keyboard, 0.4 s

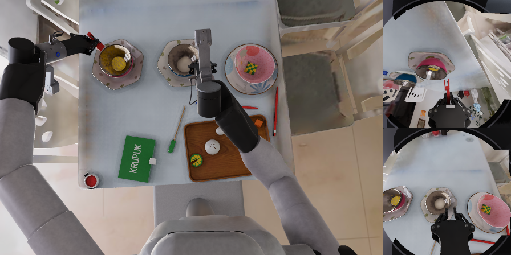R 30 867 352, -6 75 66, 100 3 5, 17. L -328 871 431, 45 70 56, -80 3 60, 10. Camera 1012, 0 99 15, 100 0 0

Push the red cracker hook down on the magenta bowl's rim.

R> a1 f2 L> d3 f1 s1 x10
